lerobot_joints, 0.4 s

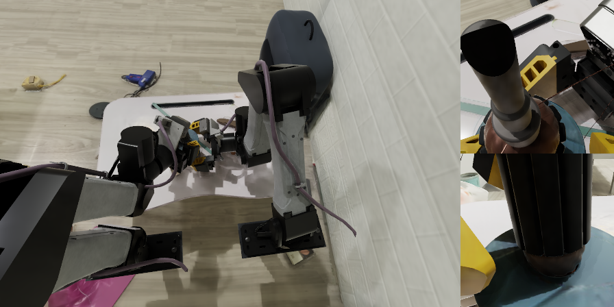R joints 10 138 33 75 -76 -29, 277 37 53, 5 99 -11, 100 -5 -1, 94. L joints -15 82 5 45 19 9, 273 47 104, 70 -52 -49, -59 -81 2, 52. Camera -22 -4 650, 40 -11 -91, -13 -99 7
{"right_j1.pos": 9.6, "right_j2.pos": 138.2, "right_j3.pos": 32.6, "right_j4.pos": 75.1, "right_j5.pos": -75.9, "right_j6.pos": -29.0, "right_grip.pos": 100, "left_j1.pos": -14.8, "left_j2.pos": 82.0, "left_j3.pos": 5.5, "left_j4.pos": 45.1, "left_j5.pos": 19.2, "left_j6.pos": 9.5, "left_grip.pos": 55}

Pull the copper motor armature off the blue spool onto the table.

{"right_j1.pos": 9.6, "right_j2.pos": 138.8, "right_j3.pos": 33.4, "right_j4.pos": 75.8, "right_j5.pos": -74.3, "right_j6.pos": -27.7, "right_grip.pos": 100, "left_j1.pos": -14.7, "left_j2.pos": 82.2, "left_j3.pos": 7.4, "left_j4.pos": 45.6, "left_j5.pos": 18.1, "left_j6.pos": 8.6, "left_grip.pos": 55}
